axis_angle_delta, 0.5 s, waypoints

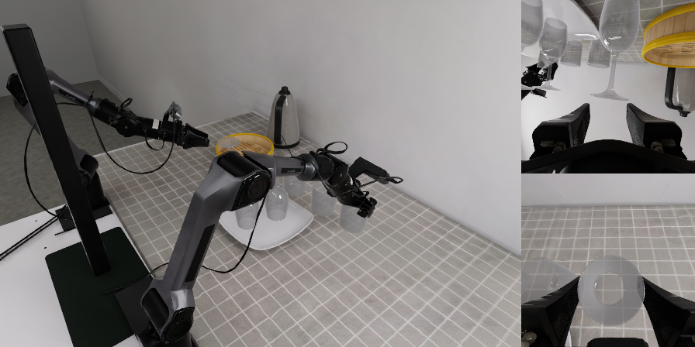R 557 -279 104, 63 3 -78, 1 -100 -3, 80. L 323 132 202, 85 -43 -31, 41 90 -14, 45. Camera -98 -715 684, 50 67 -54, 80 -60 1

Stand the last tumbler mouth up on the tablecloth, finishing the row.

right position: 0.5 -0.7 -2.4; rotation: -0.84 -0.45 0.30 2.1; gripper: 7.4
left position: 1.1 -0.5 -3.0; rotation: 0.89 -0.26 -0.38 8.5; gripper: 4.4
